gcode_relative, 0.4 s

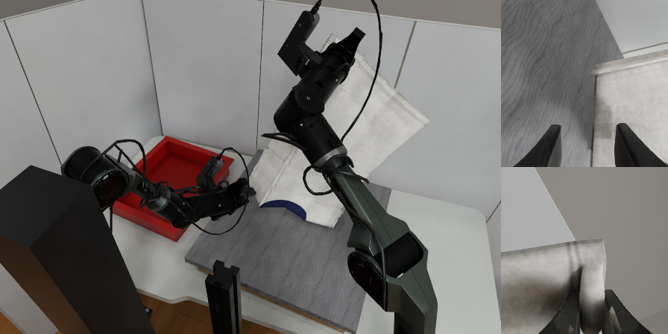R 441 -60 579, 99 -17 3, -10 -44 89, 12. L 372 117 167, 78 -46 -42, 17 -49 85, 30. Camera -248 -110 899, 68 24 -69, 33 -94 0

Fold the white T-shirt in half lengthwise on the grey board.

T1 G91 G1 X0.0 Y0.0 Z0.0 A0.0 B0.0 C0.0 S0.0
T2 G91 G1 X7.1 Y-5.6 Z-4.4 A0.0 B0.0 C0.0 S25.6
